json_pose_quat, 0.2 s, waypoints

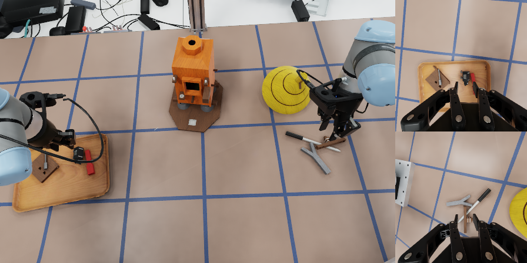R 475 -383 87, -31 3 -95, 91 30 -29, 42. L 461 417 105, 8 5 -100, 12 -99 -4, 42. Camera 166 -19 798, 42 4 -91, -3 -100 -5
{"right": {"position": [0.475, -0.383, 0.087], "rotation": [0.135, -0.586, -0.795, 0.083], "gripper": 0.042}, "left": {"position": [0.461, 0.417, 0.105], "rotation": [0.023, -0.997, -0.057, -0.043], "gripper": 0.042}}

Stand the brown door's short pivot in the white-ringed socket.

{"right": {"position": [0.475, -0.382, 0.087], "rotation": [0.133, -0.592, -0.791, 0.082]}, "left": {"position": [0.454, 0.438, 0.100], "rotation": [0.022, -0.997, -0.066, -0.034]}}
